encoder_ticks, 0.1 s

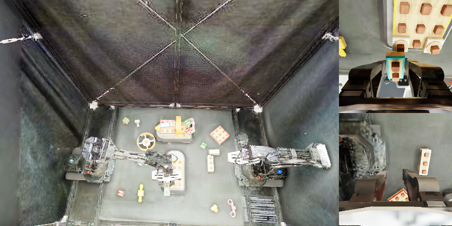R joints -2 -45 44 0 89 88, 1 -333 201, -1 0 -100, 0 100 0, 27. L joints -4 18 4 -22 66 -89, -113 40 111, -35 -2 -94, 5 -100 0, 31. Camera -219 19 1228, 44 2 -90, 3 -100 0
2030,1535,2553,2049,3065,3054,27,2008,2247,2097,1795,2804,1033,31

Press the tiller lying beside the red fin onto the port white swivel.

2030,1535,2553,2049,3065,3054,27,2020,2249,2094,1795,2792,1027,0
